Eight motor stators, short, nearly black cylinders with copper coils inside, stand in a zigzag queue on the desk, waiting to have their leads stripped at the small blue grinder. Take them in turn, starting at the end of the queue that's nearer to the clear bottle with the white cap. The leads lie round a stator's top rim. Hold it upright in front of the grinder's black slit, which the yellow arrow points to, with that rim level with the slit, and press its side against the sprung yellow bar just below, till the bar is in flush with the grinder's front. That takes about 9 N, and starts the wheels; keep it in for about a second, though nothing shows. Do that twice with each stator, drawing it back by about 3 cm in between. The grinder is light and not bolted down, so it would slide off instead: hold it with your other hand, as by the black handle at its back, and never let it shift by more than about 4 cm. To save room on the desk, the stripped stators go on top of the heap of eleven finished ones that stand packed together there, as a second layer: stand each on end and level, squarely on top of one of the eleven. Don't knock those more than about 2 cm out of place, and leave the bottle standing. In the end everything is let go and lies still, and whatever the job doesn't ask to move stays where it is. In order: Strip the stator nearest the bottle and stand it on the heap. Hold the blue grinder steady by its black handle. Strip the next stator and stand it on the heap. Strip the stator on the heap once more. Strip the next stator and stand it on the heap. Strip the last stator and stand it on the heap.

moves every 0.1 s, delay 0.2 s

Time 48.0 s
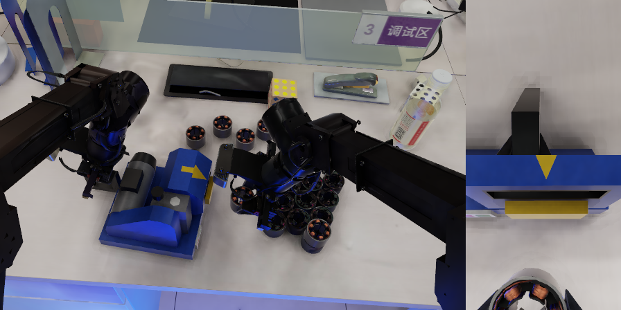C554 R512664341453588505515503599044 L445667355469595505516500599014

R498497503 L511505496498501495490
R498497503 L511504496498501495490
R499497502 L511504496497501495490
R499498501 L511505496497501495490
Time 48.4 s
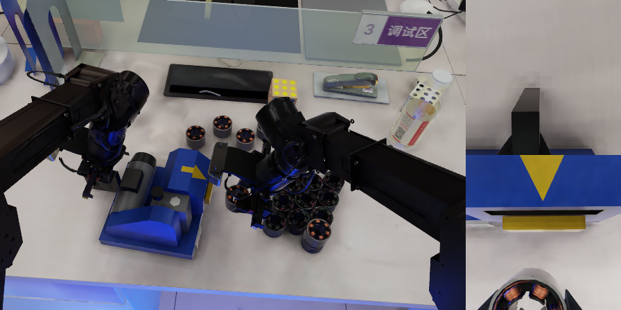C554 R510664342453588506516502599044 L445667355469595505516500599014

L512504496498501495490
L511504496498501495490
L511505496498501495490
L511505496498501495490
R497500503 L511504496498501495490
R495501505 L511504496498501495490
R494503505 L511504496498501495490
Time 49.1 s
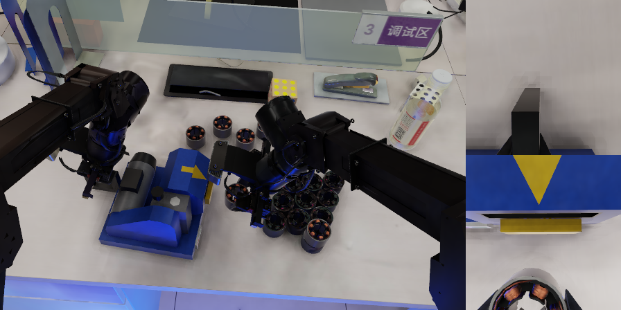C554 R510663343452588507516501599044 L445667355469595505516500599014

R495505504499499500490 L511505496497501495490
R492503503 L511505496498501495490
R488502501 L511504496498501495490
R480501500 L511504496498501495490
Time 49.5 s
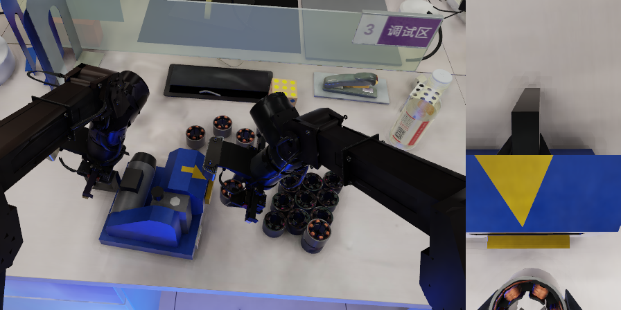C554 R507664345452587507516501599044 L445667355469595505516500599014

R476502501500499502490 L511504496498501495490
R477501502500499504490 L511504496498501495490
R470501503502498507490 L511505496498501495490
R472500503502497507490 L511505496498501495490
